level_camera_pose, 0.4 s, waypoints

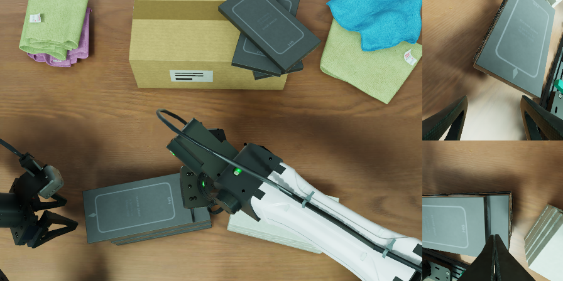R -20 766 195, -28 94 18, 95 25 17, 0. L -266 802 156, 70 71 9, 50 -39 -77, 61. Camera 904, 0 94 35, 100 0 0
R495691299472594518595525517000 L433701289570571509550461423061

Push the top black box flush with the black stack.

R495688300470593521595527518000 L435702286547588508520498402062
